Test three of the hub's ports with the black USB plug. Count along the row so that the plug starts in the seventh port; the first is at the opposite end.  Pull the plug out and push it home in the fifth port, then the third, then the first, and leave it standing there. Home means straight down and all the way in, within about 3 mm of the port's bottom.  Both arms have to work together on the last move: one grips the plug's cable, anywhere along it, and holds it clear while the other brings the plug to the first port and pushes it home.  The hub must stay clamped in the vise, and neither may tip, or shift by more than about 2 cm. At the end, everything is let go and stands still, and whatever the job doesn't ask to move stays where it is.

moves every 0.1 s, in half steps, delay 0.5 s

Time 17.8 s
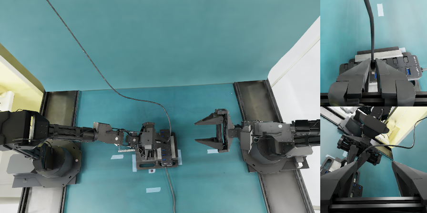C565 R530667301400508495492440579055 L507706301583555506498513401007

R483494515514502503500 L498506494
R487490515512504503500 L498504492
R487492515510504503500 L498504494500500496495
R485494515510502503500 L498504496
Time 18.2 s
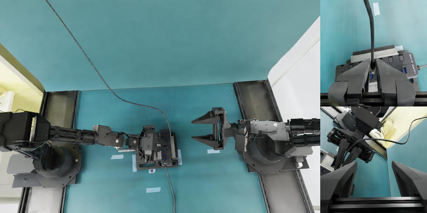C565 R528669303400509497492432572055 L507707298583555506496518402007

R487490513506502504500
R491486511504502504500
R496486508
R496486508
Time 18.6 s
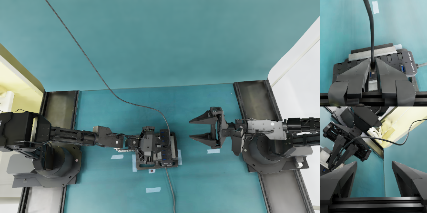C565 R526670304400510498491426566055 L507709298583555507496518402007

R496486508
R496486508
R496486508
R496486508
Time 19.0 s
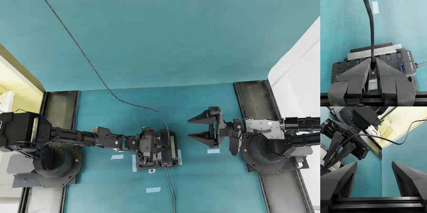C565 R525671305401510498491423563055 L506709297584554507497518402007

R496486508
R496486508
R496484506
R498490504
R498492504
R498490504
R498492504
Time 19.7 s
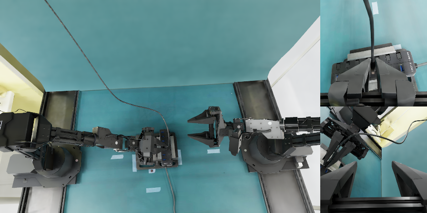C565 R525670305401510498491423563055 L506709297584554507496518402007

R498490504
R498492504
R498490504
R498492504
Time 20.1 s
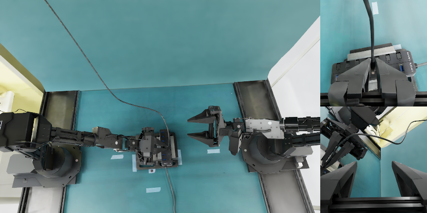C565 R525670306400509498492423563055 L506709297584554507496518402007

R498490504
R498490504
R498492504
R498492504
R500494504
R498492504
R496494508504502502500 L498500496500502498495
R493496510508502502500 L495502492500502496495
R491498515514502501500 L495508492500502494495
R489502519518504501500 L496514492
R487502519520504501500 L494520494
R487502519520502501500 L492522496500500502495
R487502519520502501500 L492516496
R489502519520502501500 L492514498
R487502519520502501500 L495516480500504506495
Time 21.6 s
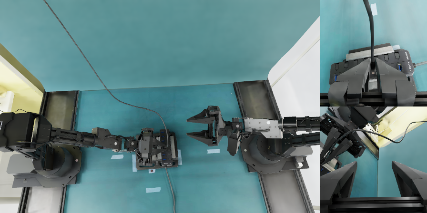C565 R524671307400510499491419557055 L506709296586551506496518402007

R487502519520504501500 L498516464500508506495
R487500521520504503500 L500516466494504502495
R489500519520504503500 L502518466488502499495
R489502521520504501500 L497520482478494493494
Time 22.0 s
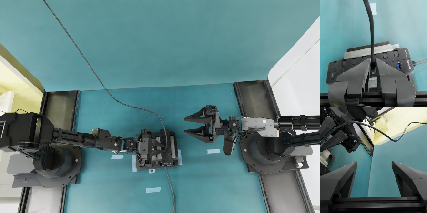C565 R522673309401511501491412546055 L506711296586550506497518402007

R487502521520502501500 L491522491473488486494
R487502521520502501500 L482532499478490493494
R489502519520502501500 L474542504486492501494
R491498513514502503500 L476542503492496507495
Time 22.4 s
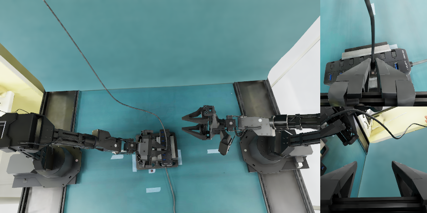C565 R520675312401511503491406533055 L506711295587550506497517401007

R491498513512504503500 L474546502495498512495
R489498517516504503500 L472554502497498516495
R493496514512502503500 L474554502499498516495
R493494514510502503500 L472558500499500516495
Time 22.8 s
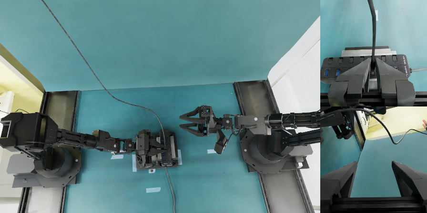C565 R518677314401511505490403520055 L506711296591542506505503400007

R493494514510502503500 L470562500499500518495
R493498514510502501500 L470560500499500518495
R495496512508502502500 L470562500499500520495
R495494510506502502500 L468566498499500522495
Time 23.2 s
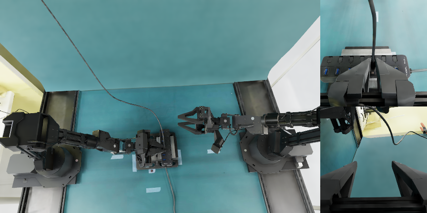C565 R517678316401511506490401511055 L506711296591540506507501400007

R495492510506502502500 L466568500499500522495
R496492508 L466570498499500522495
R498492508 L466568498499500522495
R500492508 L466568500499500522495
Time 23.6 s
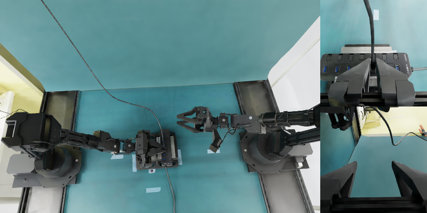C565 R516679317401511507490401504055 L506713296591540507507501400006

R500492506 L466568500499500522495
R500492506 L466566498499500522495
R500492506 L466568498499500522495
R500490506 L466568498499500522495
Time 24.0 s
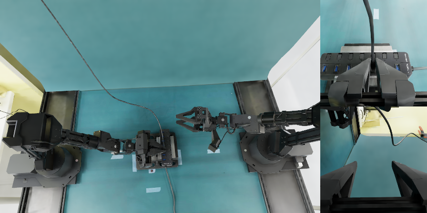C565 R515679318401511507489401501055 L506714296591541507507501400006

R500492504 L466568500499500522495
R500492506 L466566500499500522495
R500492506 L466566498499500522495
R500492504 L466566498499500522495
R498490504 L466568498499500522495
R498490504 L466568500499500522495
R500492504 L466568500499500522495
R500492504 L466566500499500522495
R500492504 L466568500499500522495
R500492504 L466568500499500522495
R500492504 L466568500499500522495
R500492504 L466568498499500522495
R500492504 L466568498499500522495
R500492504 L466566500499500522495
R500492504 L466568500499500522495
R500492504 L466568498499500522495
R500492504 L466568498499500522495
R500492504 L466568498499500522495
R500494502 L466566500499500522495
R472478496508500502480 L466568498499500522495
R446466491516498501480 L466568498499500522495
R435464484518496499488 L466568498499500522495
R451474481512496501500 L466568498499500522495
R457484487510496501500 L466568500499500522495
R460488492510496501500 L466568500499500522495
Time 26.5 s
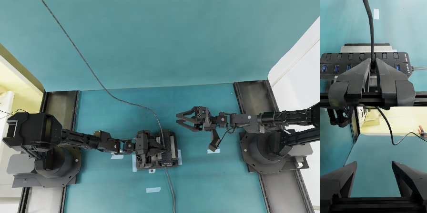C565 R515679319401510508490401500051 L506714296591541507507501400006

R460488492510496501500 L466568498499500522495
R466490492508498498500 L466568498499500522495
R472490492506498500500 L466568498499500522495
R477492491506498500500 L466568500499500522495
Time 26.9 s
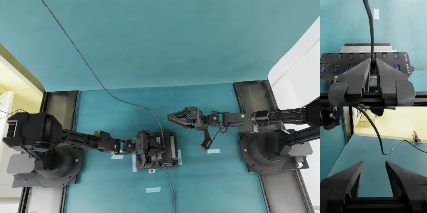C565 R506674318401509508490401490035 L506714296591541507507501400006

R480492493 L466566500499500522495
R480490493504498500500 L466568498499500522495
R481492491504496500500 L466566498499500522495
R482492493506496500500 L466568498499500522495
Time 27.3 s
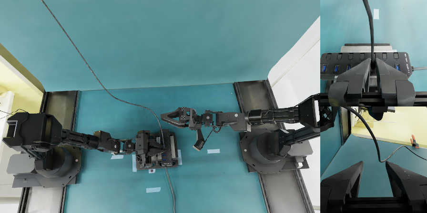C565 R500673317401510507489402485035 L506714296591541507507501400006

R489492491504498502465 L466566500499500522495
R495492492502498502465 L466568500499500522495
R496490492500498502479 L466566498499500522495
R496490492 L466568498499500522495
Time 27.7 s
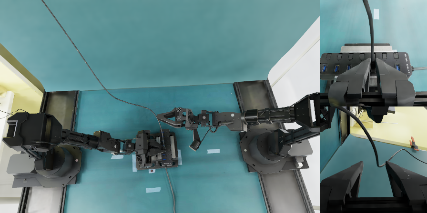C565 R496673317401510507489402482035 L506714296591541507507501400006

R498490492 L466566498499500522495
R498492492 L466566500499500522495
R498492492 L466566500499500522495
R498492492 L466566498499500522495
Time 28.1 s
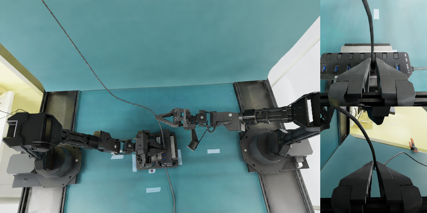C565 R495673317401510507489403480003 L506714296591541507507501400006

R498492492 L466568498499500522495
R498492492 L466566498499502522495
R498492494 L466566500499500522495
R500494498 L466566500499500522495
R500494498 L466566500499500522495
R500494500 L466568498499500522495
R500494500 L466568498499500522495
R500494500 L466568500499500522495
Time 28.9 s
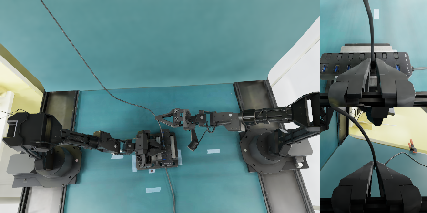C565 R494672316401510506489403480003 L506714296591540507507501400006

R502496500 L466566500499500522495
R502496500 L464568498499500522495
R502496500 L466566498499500522495
R502496500 L466568500499500522495
R500494500 L466568500499500522495
L466566498499500522495
R500496500 L466566500499500522495
L466568500499500522495
R500494500 L466566500499500522495
L466568500499500522495
L466568500499500522495
L466566500499500522495
L466566500499500522495
L466566500499500522495
L466566500499500522495
L466566500499500522495
R502498500 L476542501499500516495
R502498500 L488518497500500508495
L498498500498500502495
R502500500 L508476498498500496495
R502492500 L514452501500500494495
R504486500 L522428501500500492495
R504488500 L524422501501500488495
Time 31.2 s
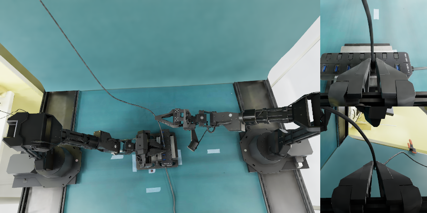C565 R494672316401509506490403480003 L506714296591540507507501400006

R504478502 L528402500503502484495
R504470502 L532396502503502482494
R506468500 L528410500501500486495
R506474498 L514446499
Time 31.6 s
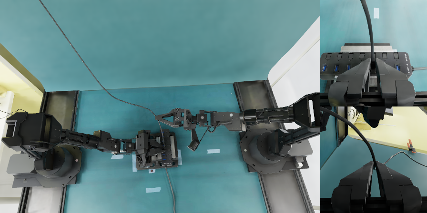C565 R495671316401509506490403480003 L506714296590543507507500400006

R507490482 L507476490508504506495
R508500466 L505494484515508517495
R507512456 L502510472519512523495
R507524458 L502514466517512521495
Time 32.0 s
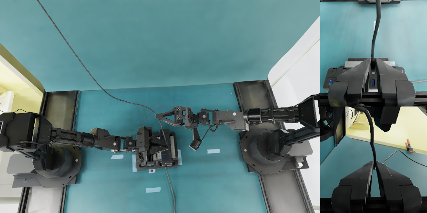C565 R496666316401509506490402480003 L509702296592538507507501400007

R508528468 L502514468515510517495
R507524482 L505504480507504508495
R507524486 L505504482504502504495
R507524486 L503508486504502502495
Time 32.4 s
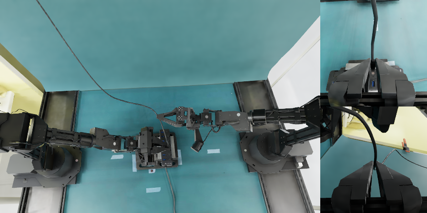C565 R496662313400508506491403479003 L509702295589545506504506400007

R505524484 L501510486
R505524484 L501510486504504500495
R505524488 L499510490
R505526490 L497512490
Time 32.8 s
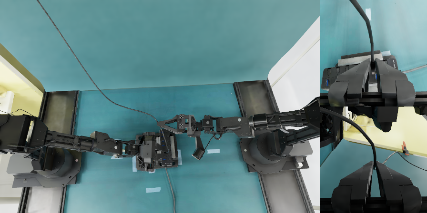C565 R497664307400508506491402480003 L508705290584553506498515401007

R503526490 L495516490502502498495
R502526492 L495514490
R502528494 L494510494
R502528496 L496508494
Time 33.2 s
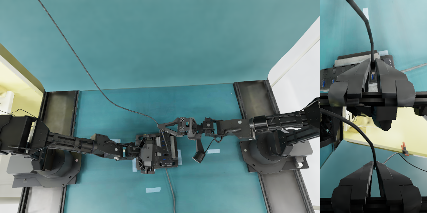C565 R497665305400507506492402480003 L508706288584553506496517402007

R502528498502500494498 L496508498
R502526498502500494498 L496508496
R502528498502500494498 L498506498
R500526498500500494498 L498504498
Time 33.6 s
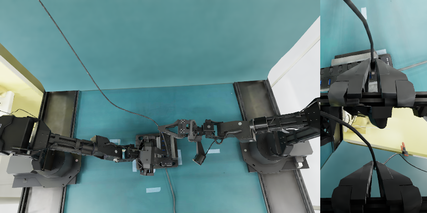C565 R498665304400507506492402481003 L508708287585552506496518402007

R500526498500500494498 L498506498
R500528498502500492498 L498506498
R502528498502500492498 L498506498
R500528500502500492498 L498504498
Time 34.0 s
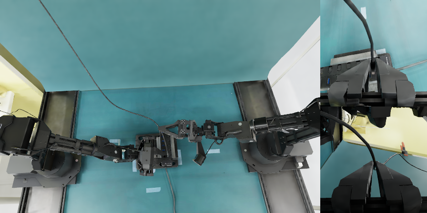C565 R498665303400506506493402480003 L507708287585552506496518402007

R500526498502498494498 L498504498
R500524498
R500524500 L498504498
R502526502500500494498 L498504498
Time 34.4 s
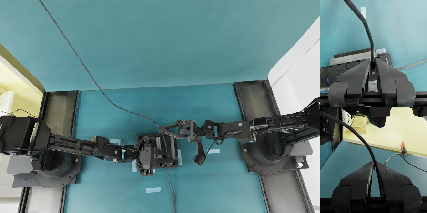C565 R498665303400507506492402480003 L507708287585552506496518402007

R502526502500502494498
R502526502500502494498
R502526502500500494498
R500526500500500494498
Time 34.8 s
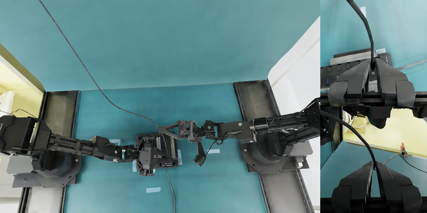C565 R498665303400507506492402480003 L507708287585552506496519402007

R500526500500500494498
R502526502500500494498
R502526500502500494498
R500526500502500494498
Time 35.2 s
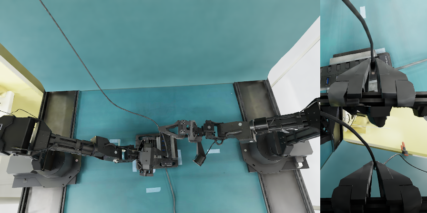C565 R498665303400507506492402480003 L507709287585552506495519402007

R502526502500500494498
R502526500500500494498
R500526500500500494498
R502526502500500494498
R502526502500500494498
R500526500500500494498
R502526500502500494498
R500528502500500494498
R502530502500500494498 L498500496500498496495
R502530502502500494498 L495502490500498492495
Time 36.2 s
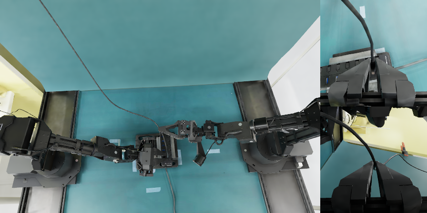C565 R498665303400507506492402480003 L507709287585552506495519402007

R502532502502500492498 L495508490501500490495
R500534502500500492498 L496512494500500492495
R500536502500500492498 L496516498500500498495
R502534502500500494498 L494518498
R502532502500500494498 L494512498
R502530502500500494498 L494514498498500504495
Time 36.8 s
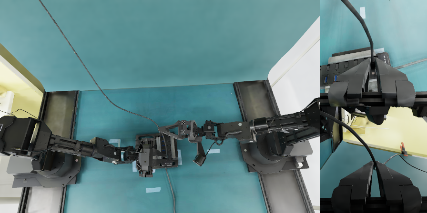C565 R498665303400506506493402480003 L507709286586550506497519402007

R502530504500502494498 L495516482498502506495
R502532504500502492498 L496514466498506506495
R502530504502500492498 L498516466494504502495
R502532502502500492498 L500516468488502499495
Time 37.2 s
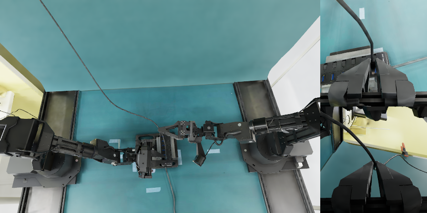C565 R498666303400506506493402480003 L506711285588548507497519402007

R502532502502500494498 L495520482478494493494
R502534502500500494498 L491524489473490486494
R502536502500500494498 L482532497478490493495
R500534502500500492498 L474540500486494501495
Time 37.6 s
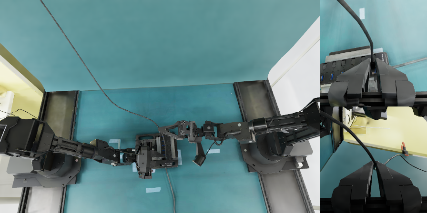C565 R498666303400506506493402481003 L506711285588548507498518402007

R502534502500502492498 L476538499494498508495
R502532502500500492498 L474546496495500512495
R502534502502500494498 L472554498497500514495
R502534500502500494498 L474552498499502514495
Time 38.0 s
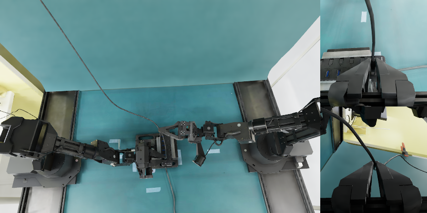C565 R498667303400506506493402480003 L507711285591541507506505400007

R502534504500500492498 L470558498499502516495
R502532502500500492498 L470560498499500518495
R502532502500500492498 L470562498499500518495
R502532502500502494498 L468564496499500520495
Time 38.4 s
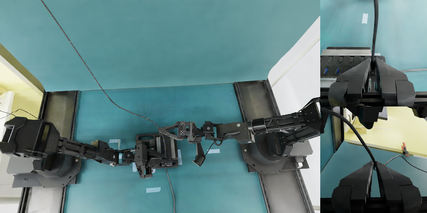C565 R498668303400506506493402481003 L506711286592538507508500400007

R502532504502502494498 L468568496499500522495
R502532502502500494498 L466570496499500522495
R502532500502500492498 L466570496499502522495
R502530500500500492498 L466566494499502522495
